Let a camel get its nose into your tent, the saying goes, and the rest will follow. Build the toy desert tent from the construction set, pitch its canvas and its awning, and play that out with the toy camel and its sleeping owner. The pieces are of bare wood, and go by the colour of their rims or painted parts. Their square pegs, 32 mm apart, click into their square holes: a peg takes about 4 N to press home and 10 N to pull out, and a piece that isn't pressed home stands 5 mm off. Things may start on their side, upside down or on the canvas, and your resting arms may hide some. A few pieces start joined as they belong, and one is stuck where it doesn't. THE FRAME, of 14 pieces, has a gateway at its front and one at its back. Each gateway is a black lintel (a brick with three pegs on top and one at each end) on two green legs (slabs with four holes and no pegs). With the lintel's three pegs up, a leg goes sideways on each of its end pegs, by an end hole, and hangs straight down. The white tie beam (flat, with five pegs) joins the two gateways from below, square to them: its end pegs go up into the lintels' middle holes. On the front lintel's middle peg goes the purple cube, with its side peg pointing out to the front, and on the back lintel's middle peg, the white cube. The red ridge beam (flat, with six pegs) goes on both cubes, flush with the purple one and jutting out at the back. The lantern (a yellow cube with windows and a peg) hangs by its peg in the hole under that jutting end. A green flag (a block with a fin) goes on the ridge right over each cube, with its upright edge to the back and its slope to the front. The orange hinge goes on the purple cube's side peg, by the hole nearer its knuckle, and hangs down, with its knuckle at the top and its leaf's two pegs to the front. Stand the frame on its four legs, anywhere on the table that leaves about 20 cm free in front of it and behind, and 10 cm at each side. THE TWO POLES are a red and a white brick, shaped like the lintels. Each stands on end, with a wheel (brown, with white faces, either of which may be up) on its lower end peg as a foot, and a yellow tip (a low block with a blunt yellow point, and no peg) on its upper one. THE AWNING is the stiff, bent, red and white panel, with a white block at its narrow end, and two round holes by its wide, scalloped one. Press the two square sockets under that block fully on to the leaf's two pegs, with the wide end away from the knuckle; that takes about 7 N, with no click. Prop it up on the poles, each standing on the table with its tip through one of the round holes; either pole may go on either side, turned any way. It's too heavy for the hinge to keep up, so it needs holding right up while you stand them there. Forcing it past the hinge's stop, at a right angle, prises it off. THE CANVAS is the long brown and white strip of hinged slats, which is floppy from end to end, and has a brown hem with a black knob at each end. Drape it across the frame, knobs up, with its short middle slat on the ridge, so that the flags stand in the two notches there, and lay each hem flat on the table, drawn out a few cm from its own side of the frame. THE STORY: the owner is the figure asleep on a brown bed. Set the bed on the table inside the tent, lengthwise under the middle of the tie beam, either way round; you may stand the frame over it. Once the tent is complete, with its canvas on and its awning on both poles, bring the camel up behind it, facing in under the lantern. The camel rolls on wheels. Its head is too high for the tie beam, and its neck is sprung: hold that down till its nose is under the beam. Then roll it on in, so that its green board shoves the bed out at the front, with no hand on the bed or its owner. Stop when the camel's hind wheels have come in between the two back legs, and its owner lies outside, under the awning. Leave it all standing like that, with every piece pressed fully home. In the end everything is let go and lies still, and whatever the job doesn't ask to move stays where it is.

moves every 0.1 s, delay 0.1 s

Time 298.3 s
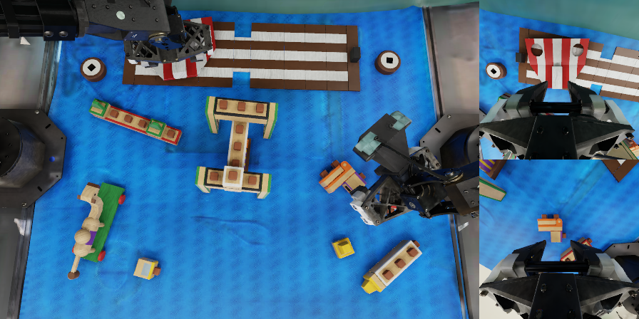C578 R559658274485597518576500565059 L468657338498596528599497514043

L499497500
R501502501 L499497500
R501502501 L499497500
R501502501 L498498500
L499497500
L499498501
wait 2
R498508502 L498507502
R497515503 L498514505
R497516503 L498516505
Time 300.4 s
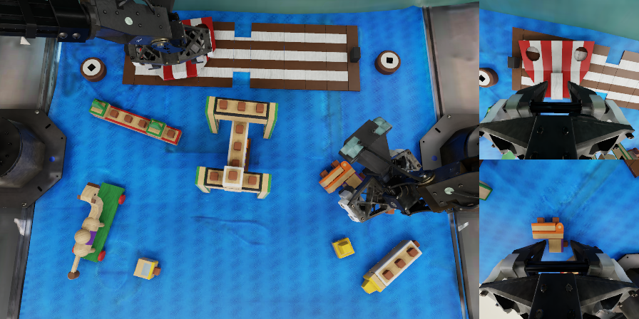C578 R557669276485597518575499566059 L467666341500596529599496514043

L498506499
L498505499
L498505499
L498505499
L498505499
L498505499
L498503500
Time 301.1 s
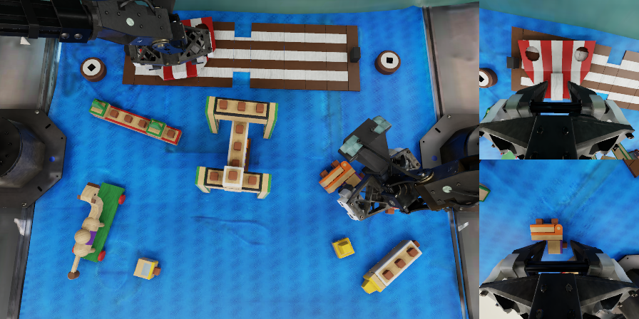C578 R557670276485597518576499565059 L467666341499596529599496514043

L498503499
L499502500
L499502499
L499502500
L499502500
L499502500
L499502499
L499502499
L500502499
L500502499
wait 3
R499500499500500500460 L500501500500499500460
R500500499500499500460 L500500499500500500460
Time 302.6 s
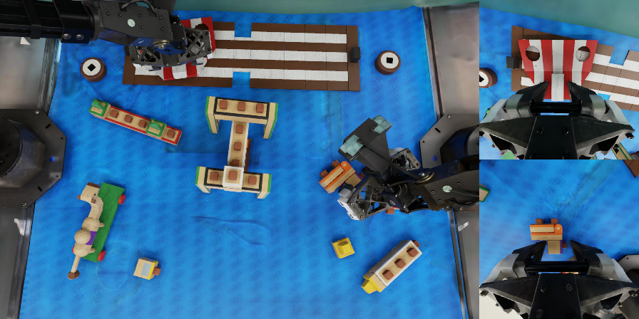C578 R557670276485597518576499565046 L467667341499596529599497515029

R500500499500499500460 L500500500500500500472
R499500500500500500460 L500500499500500500474
R499500500500500500460 L500499500500500500474
R499500500500500500460 L500499500500500500474
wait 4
R497486498499500501490 L502485501501500499490
R494473497499499503490 L505469503502500497490
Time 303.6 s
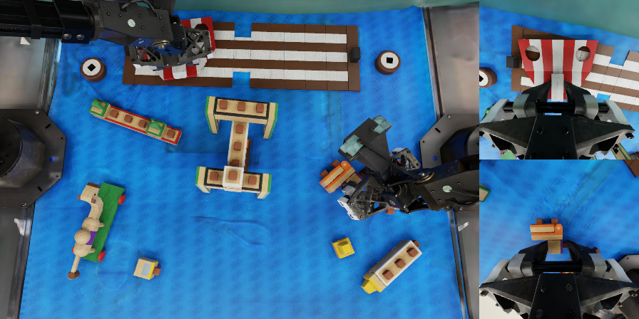C578 R558669276486597518575499566041 L467667341498596529599498515028

R491465498500499503490 L506461501501499495490
R492466499501498503490 L508458499501499493490
R489469500505492502490 L506464492499494490490
R485470501508488502490 L505468487498491487490
R481471502511484502490 L505470483497488484490
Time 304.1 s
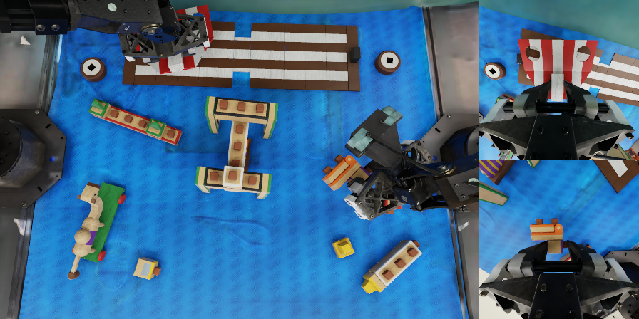C578 R555656277483596521571497571041 L468654339504596527597489522028

R479471501512483503490 L504472480496488483490
R478471501514483502490 L505472478495488482490
R478470502515483502490 L506472477495488482490
R478472502516483500490 L506473477494488482490
R478475502517484499490 L506474477493488482490
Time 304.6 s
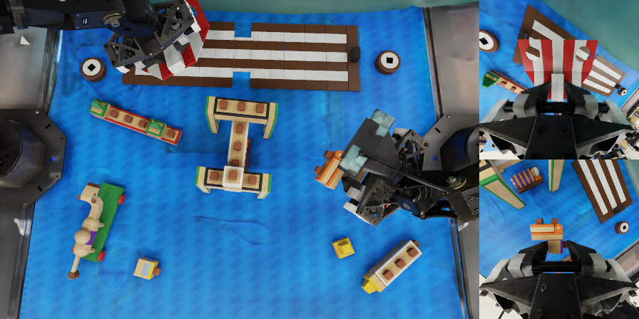C578 R548646280476590536551481584041 L469642331523595523584469544028

R477474502517485498490 L506473477492489482490
R477471502517485499490 L505473478492489483490
R476470502518486499490 L505474478491489483490
R477469502519487499490 L505474477491489483490
R476468502519488499490 L505475476490490483490
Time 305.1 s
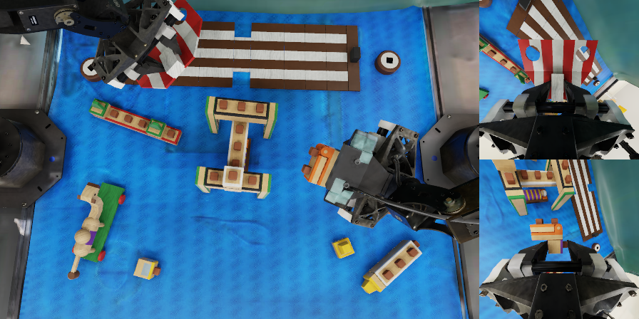C578 R540635282471580553530456584041 L471631322542589518564457564028

R476467502519489499490 L506474476490490483490
R475466502520491499490 L506474477489490484490
R476466502520492499490 L506474477488491484490
R476465502521493498490 L505475476487492485490
R475465502521494498490 L506475476486491485490
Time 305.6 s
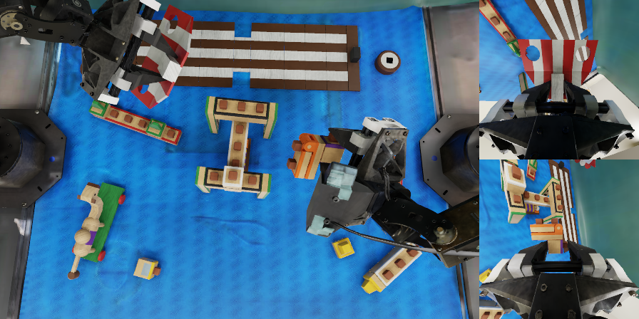C578 R531624285467564570515431570041 L472619313560579512541456580028

R475463502521495498490 L506474476485492485490
R475462502521497498490 L506474476485492485490
R475462502521499498490 L506473476484493486490
R475461502521500498490 L506474475484493486490
R475460504521502498490 L506474476483494487490
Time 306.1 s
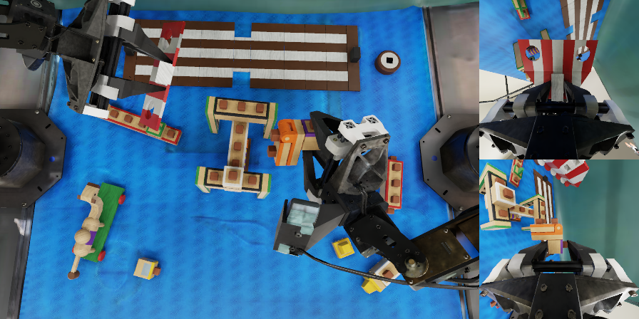C578 R521611287468542585505411545041 L474608304574567505521470593028

R476459504521504499490 L506475476482495488490
R476459506521507500490 L506475477482495489490
R476457508521508500490 L506475477481495489490
R476456508519511501490 L513481481485497492490
R478457507517512503490 L519488486490498495490
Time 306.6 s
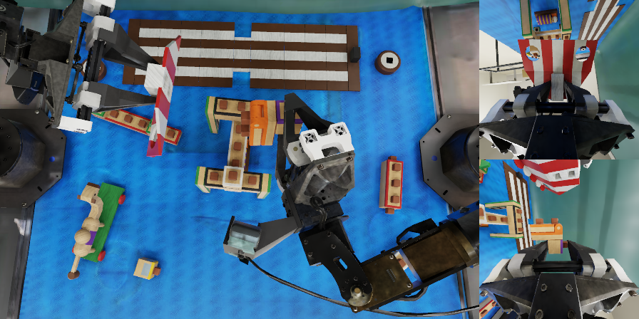C578 R511597289478515596499401515041 L475598295584554496510492599028

R486467505511509504490 L518493492494499497490
R488471505509509505490 L519493494497500497490
R488473504509509506490 L520495496
R490475504508509506490 L519495496
R493485503506507505490 L513495497499500499490
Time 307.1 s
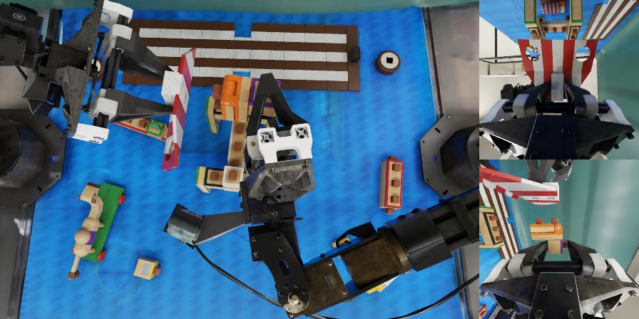C578 R504588291492500600501400500041 L481599293585553494510496599028

R496493502504504505490 L508497498
R498495501503502504490 L506495499
R499495500502501504490 L506495499
R499495500501501504490 L505494498
R499495499501501504490 L505494498
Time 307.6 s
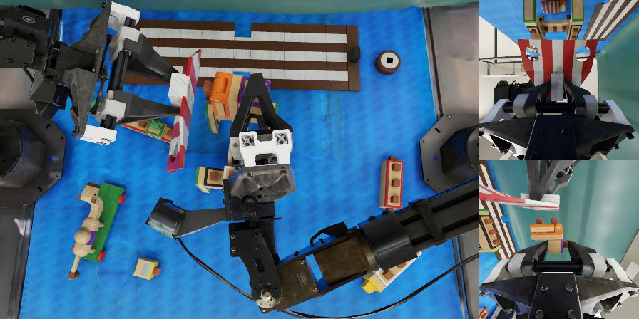C578 R502590291495496600499400496041 L482599293584554494509497600028

R499496499501501504490 L505494498
R499497499501500504490 L506494499
R500494500501500505490 L505494498
R500492500501500505490 L505494499
R501491500501500505490 L505494499
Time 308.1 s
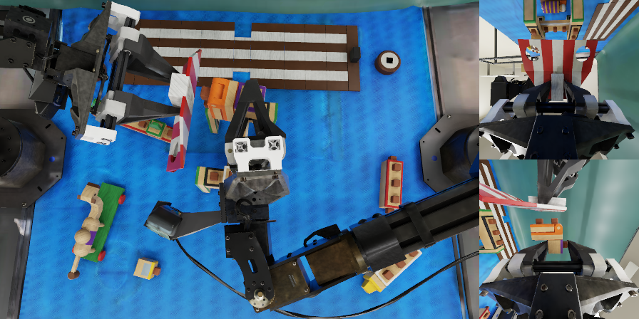C578 R501593291496495600498400495041 L482599293584554494509497600028

R501490501501500505490 L505494499
R501489501500500505490 L505495498
R501489501500500505490 L506494498
R502489500501500504490 L505495499
R502490501500500505490 L504495499
R502489500501500505490 L504496499
R502489501501500504490 L504495499
R502489501501500505490 L504495499
R502489501500500505490 L504496499
R502489500500500505490 L504496499
R502489500501500504490 L504496499
R502489501501500504490 L504496499
R502490501500500504490 L504496499
R502490501500500505490 L503495499
R502489501501500505490 L503495499
R502489500501500505490 L504496499
R502489501500500505490 L504496499
R502489500500500505490 L503495499
R502489501500500505490 L504496499
R501489500500500505490 L504496499
R502489500500500504490 L504496499
R502489500500500504490 L503495499
R502490500500500504490 L504495499
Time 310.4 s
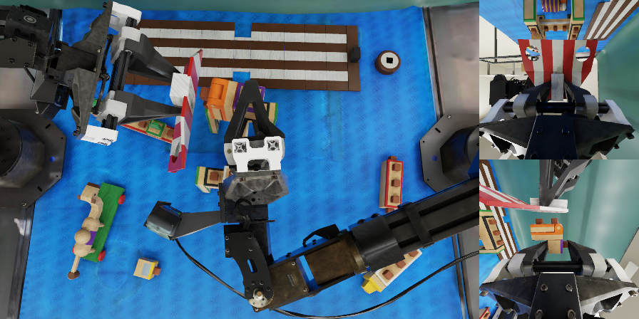C578 R501593291496495600498400495041 L482598292585553494509497600028

R502489500500500505490 L503497499
R501489500500500505490 L503497500
R502489500500500504490 L502497499
R502489500500500505490 L502497500
R502489500500500505490 L502497500
R502489500500500504490 L502497499
R502489500500500504490 L502497500
R502489500500500505490 L502497500
R502489500500500505490 L502497500
R502489500500500504490 L502497500
R502489500500500505490 L502497500
R502489500500500505490 L502498500
R501489500500500505490
R502489500500500504490
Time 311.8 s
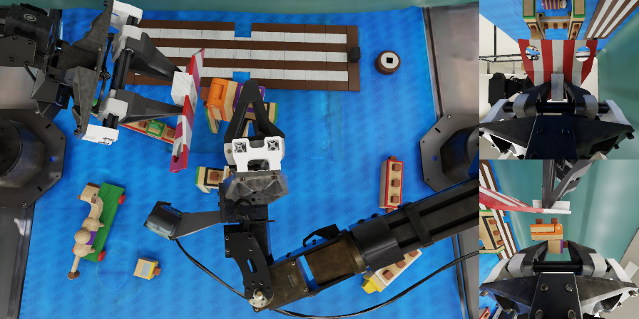C578 R501593291496495600498400495041 L483598292585552494509497600028

R502489500500500504490
R502489500500500505490
R501489500500500505490
R505489500501502504490 L502502500500501499490
R508488501501504504490 L504504501500502497490
R509487501501504505490 L504507502500502498490
R506488501501502505490 L503509504499501498490
R504489500500501505490 L503514505499501498490
R503489500500501505490 L502513505499501499490
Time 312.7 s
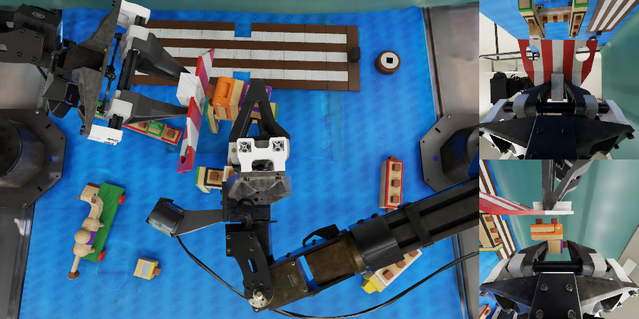C578 R503592291499495600498400495041 L486597292588547490514495599028

R503489500500501504490 L500512504
R502489501500500505490 L498510503
R502489500500500505490 L497509502
R502489500500500505490 L497509502
R502489501500500505490 L497509503
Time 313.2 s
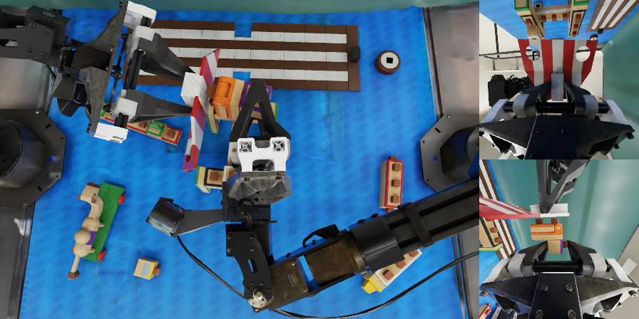C578 R503592291499495600498400495041 L487598292588546489514496599028

R502489501500500505490 L497508503
R502489500500500505490 L497509502
R502489501500500505490 L497509502
R502489501500500505490 L497509503
R502489500500500505490 L497509503
R502490501500500504490 L497509502
R502489500500500505490 L497509502
R502490500500500504490 L497509502
R502490500500500504490 L497509502
R502490500500500504490 L497509502
R502490501500500504490 L497507502
R502489501500500505490 L498504501
R502490501500500504490
R502490501500500504490
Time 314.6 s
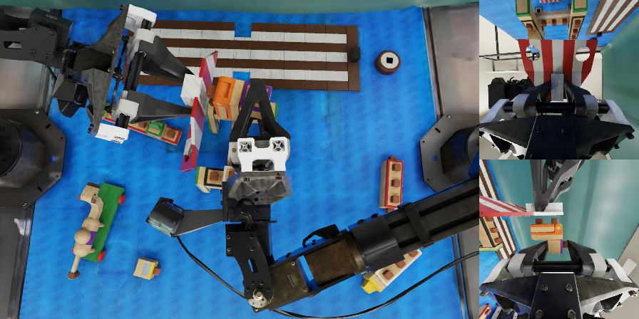C578 R503592291499495600498400495041 L486600293587547490514496599028

R502490501500500504490
R501491500501500504490 L500500501501500500490
R499493500501500504490 L500500500502501500490
R499493500501500504490
R500494500
R500496500
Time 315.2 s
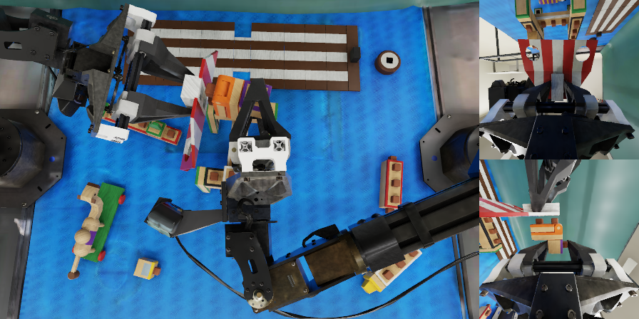C578 R503591291499494600499400494041 L486600293587548490514495599028

R500495500
R500496500
R500496500
R500496500
R500497500
R500496500
R500497500
R501497500
R501497500
R500497500
R501497500
R500498500
R500497500
R500497500
R501497500
R500497500
R501497500
R501497500
R500497500
R500498500
R501497500
R501497500
R501497500
R500497500
R501497500
hold
R500497500
hold
hold
R501498500
R501498500
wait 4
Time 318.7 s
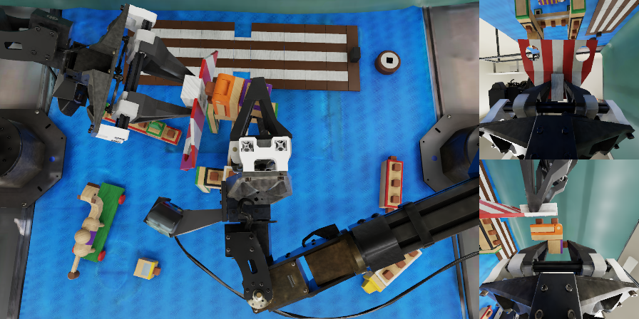C578 R503591291500493600501400493041 L486601293587548490515494599028

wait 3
R503499500500502500490 L501498501
R506499500500503500490 L502495501500501501490
R507498500501504500490 L502496502
R504499500 L503496502500501503490
L503495503500501503490
L503498502
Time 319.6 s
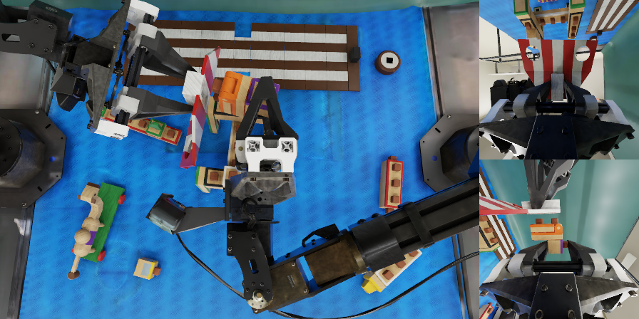C578 R505590291503492600501400492041 L487598293586549488517494598028

L502499502
hold
hold
L500502500
L500502501
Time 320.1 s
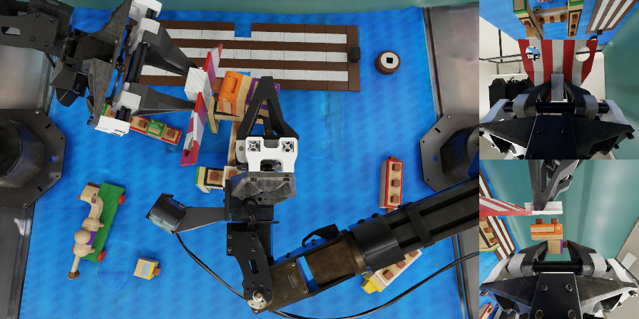C578 R505590291504493600502400492041 L487597293586550488517494598028

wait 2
R497501500499498500490
R494502500499497500490 L500500500
R493502500499496500490
R493501500499496500490
R492502500499496499490
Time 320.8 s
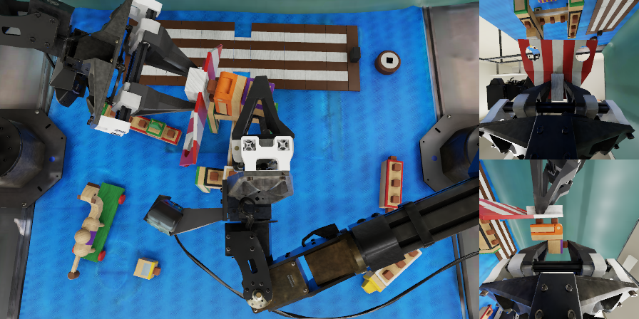C578 R503590291500493600502400493041 L487597293586550488517494598028

R493501500499496500490
R494501500499497500490
R496501500
R498501498
R498501498
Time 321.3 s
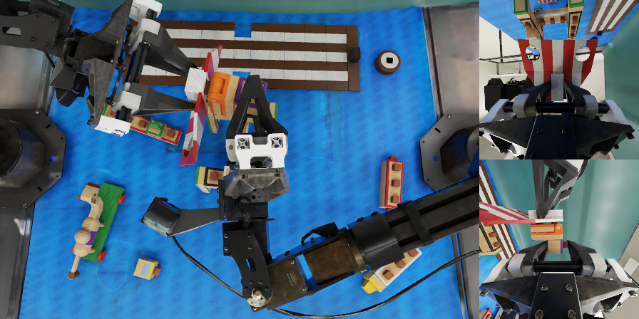C578 R502590292498494600501400494041 L487598293585551488517494598028

R498501498
R498501498
R498501498
R498501498
R498501499
R498501499
R498501499
hold
R498501499
R498501499
R497501500 L502498499
R495501501500498500490 L504499498500501499490
R492502502500497501490 L506498495
R489503503500496501490 L507497493500501498490
R490503502500497501490 L506497492
R489503503500496502490 L507496491500502498490
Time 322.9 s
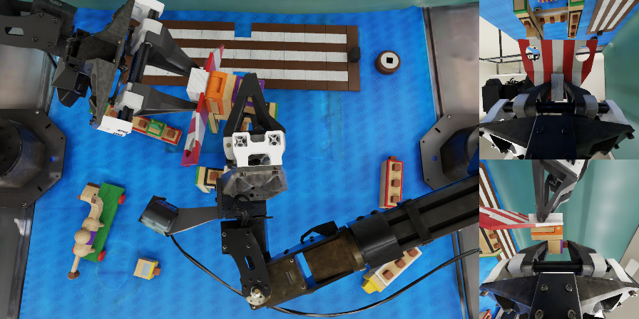C578 R501590292497494600502400495041 L488597293586550488517494598028

R489505504500496501490 L507496491500502498490
R489504504500496501490 L506495492500502498490
R489504504500496501490 L506495491500502498490
R489504503500496501490 L506496492500502498490
R492504502500497501490 L505497494
R495503501500498500490 L503497496500501499490
R497503499500499500490 L501498498
R499502498500499499490 L500499500500500500490
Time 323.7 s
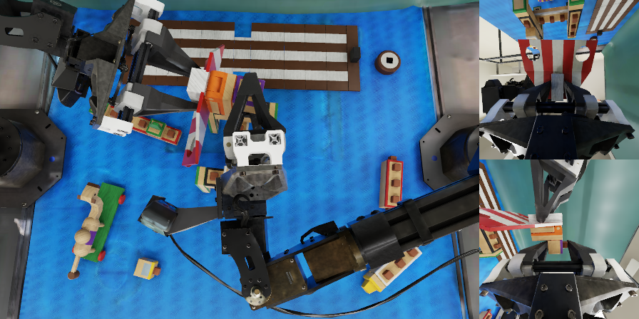C578 R501590292497495600502400495041 L488597293586550488517495598028

R499502498 L500500500
R500503498 L500501500
R500503498501500499490 L499500500
R500503498
R500502498
R500502498
R500502498
R500502498
R500502498
R500502498
R501502498
R500502498
R500502498
R501502498
R500502498
R500502498
R501502499
R501502499
R500502498
R501501499
R500502498
R500502498500500499517
R500502498500500499517
R501502499500500500515
R502500499
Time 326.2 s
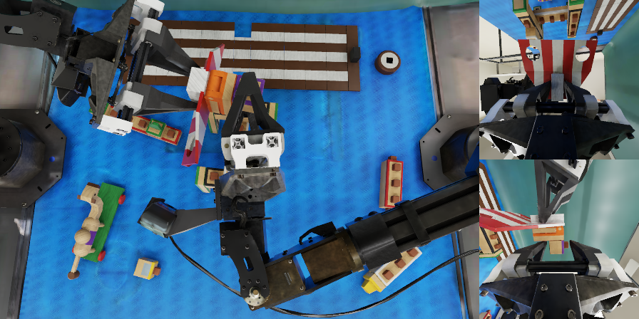C578 R500591292496494600501400494057 L488597293586550488517494598028

R502499500
R502499500
R502499500
R503500492
R503501484
R503501473
R502500467
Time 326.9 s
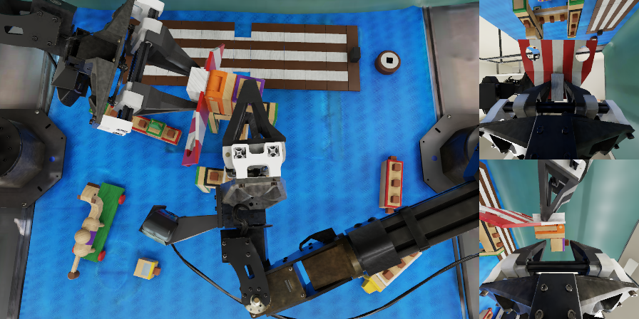C578 R501591289496493600501400493057 L488597293586550488517494598028

R502499477 L501497504507502499490
R502499490 L502493509515505498490
L502489513520507497490
R501498503 L503489515521507497490
R500498502 L503490516521506498490
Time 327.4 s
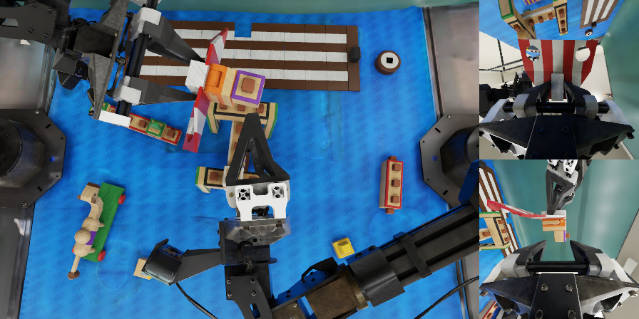C578 R501592281495493600502400493057 L488594297587549492523474594028

R501498503 L503490515521507499490
R507493497499500500489 L504491514521507499490
R515487491498500500489 L504491515521507499490
R525477492496498501493 L504492514520506500490
R533469495495497502500 L503493513518505500490
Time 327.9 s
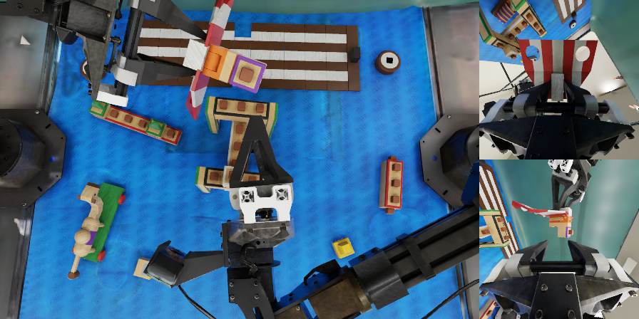C578 R504589279495494600501400495047 L489588303588548499531446578028

R532470499495496502500 L503496511515505501490
R531472504491497504500 L503496511515505501490
R531472506488497506500 L503497511515505501490
R527475505489498507500 L503498510513504501490
R525475506486498509500 L503508508510503501490
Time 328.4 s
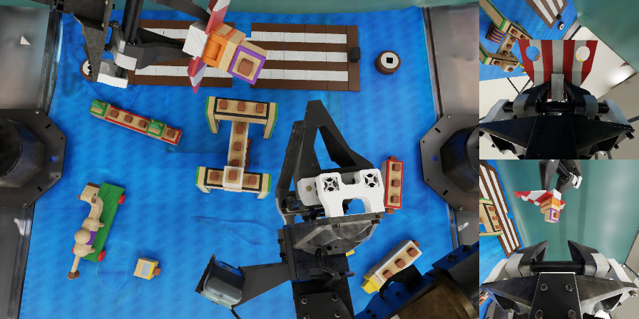C578 R517577279490506599508401507047 L490585306588548503536431562028

R523475506483499511500 L503520507508502502490
R520476507480499512500 L505527506505501504490
R516477507479500512500 L506533505501500506490
R510482507479501512500 L504525503500501505490
R505484508479502512500 L502517501501501503490
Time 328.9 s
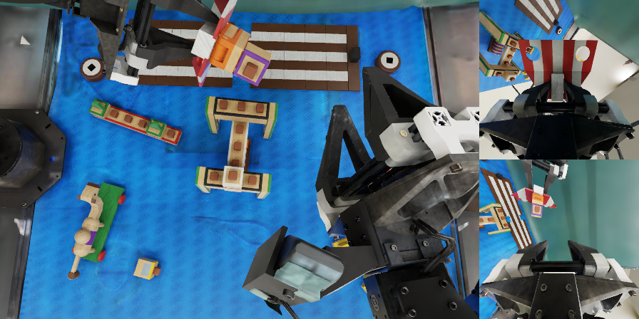C578 R524569281487531594523408533047 L492591308587550504539428558028

R495493509480504510500 L500512501
R487500509480505509500 L500511501
R475509509482507508500 L500510501
R465516508484507506500 L500511501
R472514506489505504500 L500511501
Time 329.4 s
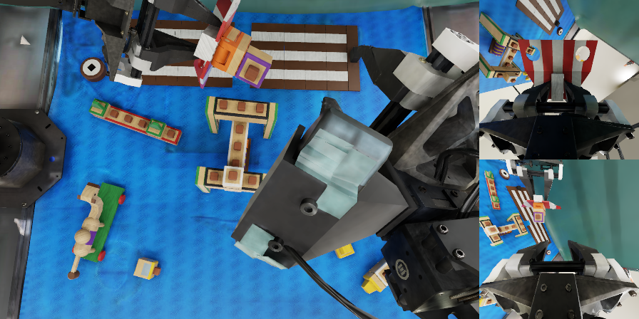C578 R518569284488554583537425554047 L492592308587550504539428558028

R474518507493505503500 L500508501
R473521507495504502500 L500507501
R473523507496503501500 L500508501
R481521510498502501500 L500507501
R488519510 L501506501
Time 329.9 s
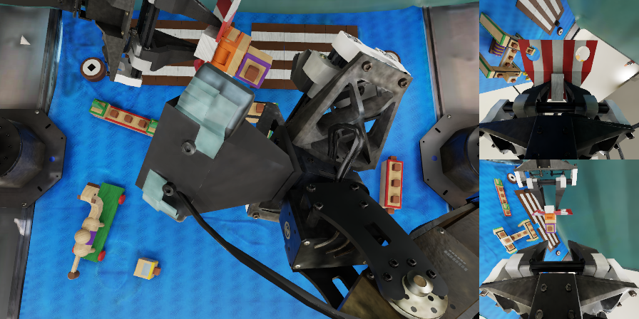C578 R508576286490560580543430557047 L492592308587550504539428558028

R493518509 L501505501
R495516508499501499500 L501504501
R498509507 L501503501
R499507506500501499500 L501504501
R499507504 L501503501
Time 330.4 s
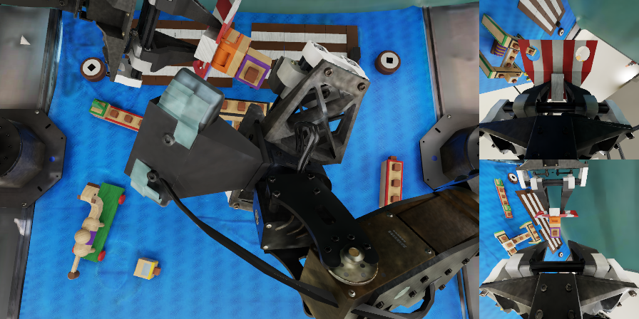C578 R505582288491560580542430557047 L492593308586551504540429558028

R498508504500500498500 L501502501
R497509504 L501503501
R496511504500501498500 L501503501
R497510504 L501503501
R498508503 L501503501
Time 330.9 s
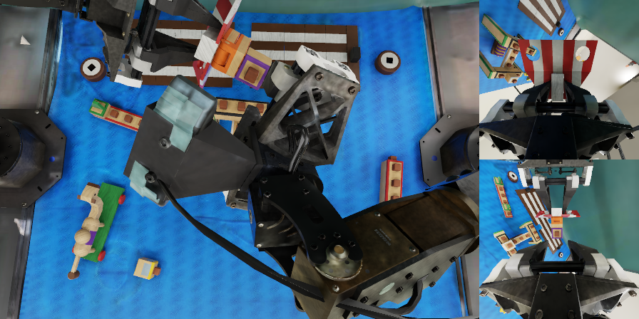C578 R505585288492559580542429557047 L492593308586551504540429558028

R499505503 L501503501
R499505503
R499504503 L501502501
R499505503 L501503501
R499503503 L501502501
R499503503 L501502501
R500503502 L501502501
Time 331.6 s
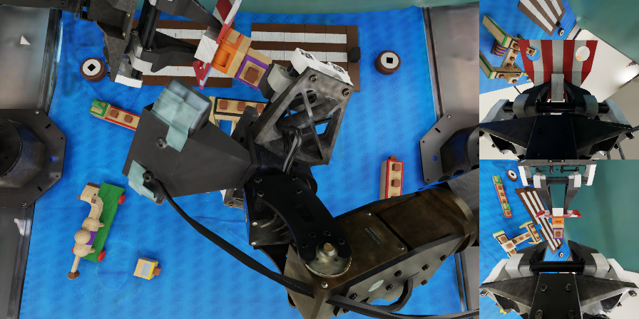C578 R504586289493559580541429557047 L492593308586551504540429558028

R500503502 L501502501
R500502502 L501502501
R500502502 L501502501
R499501502 L501502501
R499501502 L501502501
R499502502 L501502501
R500501502
hold
R500501502
R500501502
R500501502
R500501502
R500501502
R499506510
R498510515
R499509516
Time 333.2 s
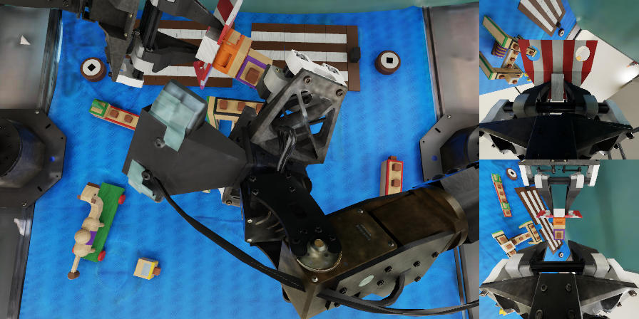C578 R503589291494559580540428556047 L492593309586551504540429557028

R501504515
R502501512
R502500510
R502499509
R502497507
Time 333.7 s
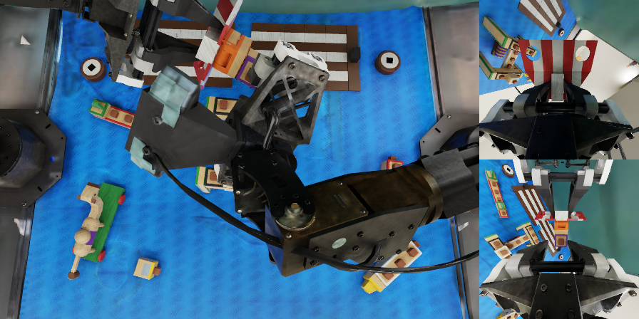C578 R503593295494559580540428556047 L492593309586551504540429557028

R502497506
R502498506
R502499507499501502500
R503497506
R503496504
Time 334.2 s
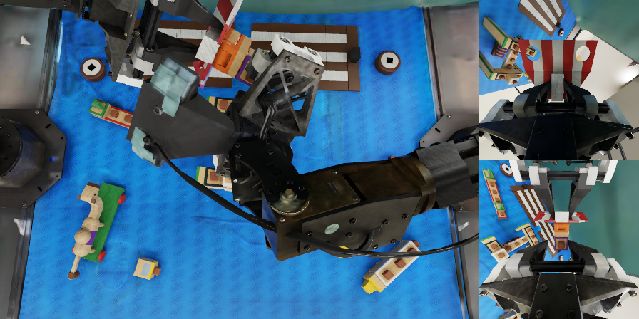C578 R502594298494559580541428556047 L492593309586552504540428557028

R503494502
R503494501
R503494501
R502495501
R502496501
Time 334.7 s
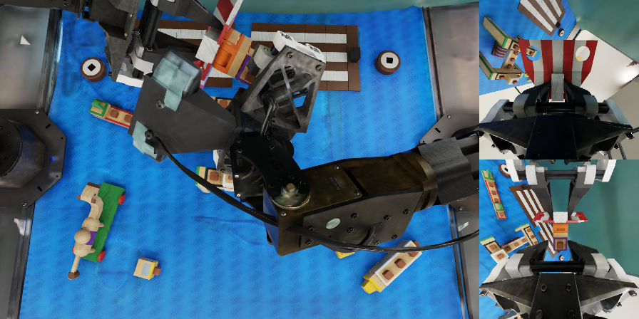C578 R502594298494559580541428556047 L492593309586552504540428557028

R502496501
R502496501
R502496500
R502496500
R502496500
R502496501
R502496501
R502497500
R502495501
R502495501500500501460
R502496501500500501460
R501496500500500501467
R501498500500500500470
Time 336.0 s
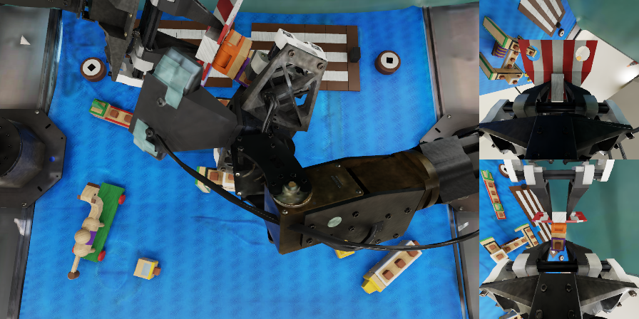C578 R503593298494559580542428556031 L492593309586552504540428557028

R501497500500500501470
R501497500500500501470
R501497500
R501497500
R501497500
R501497500
R501497500
R501498500
R501498500
R501497499
R501497499
R501497499
R501498500
R501498499
R501497499
hold
R501498500
R501497499 L500500500500500499516
R501498500 L500500500500500499516
L499501500500500500514
R500498499 L498503500
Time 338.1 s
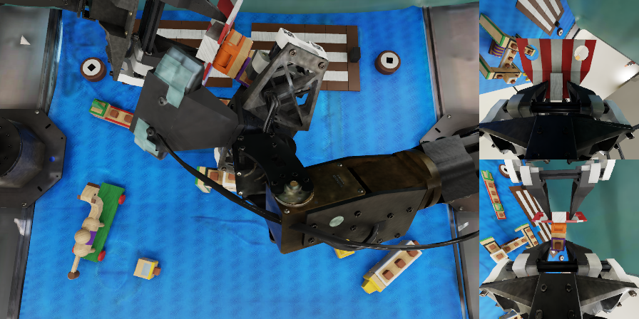C578 R503593298494560580542429556031 L493592309586550504539428558042

R501498500 L498504500
R500498500 L498503499
R501498500 L499503499
R500498500 L490494498501501500500
R500497499 L482487498501500499500
R500497499 L473482498
R500498500 L470485500
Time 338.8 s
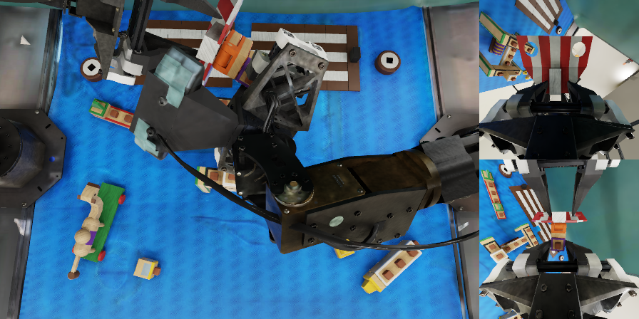C578 R503593298494560580542429556031 L489588308587548504538427557043

R500503503495504505490 L468495500502501504500
R499510504491509510490 L467505500503501507500
R499512507489512513490 L465518500505502512500
R500512509489512512490 L463529501507502516500
R500509506492508509490 L471528501505502514500
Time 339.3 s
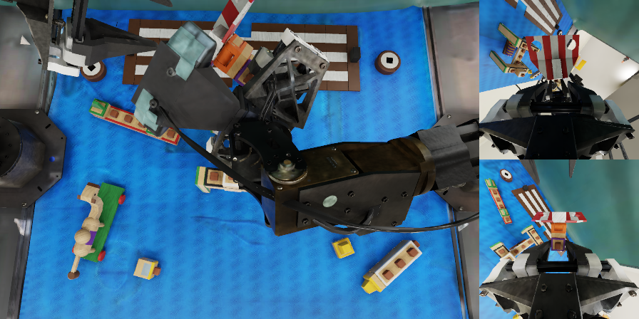C578 R502597299495567574556440558031 L476584308585553506542427554043

R500507506492508508490 L470531502506502515500
R500507505491510510490 L467535502506502517500
R500506506492509509490 L470532502506502516500
R501506506492510508490 L469532502506502517500
R501507506492511509490 L466535502506502519500
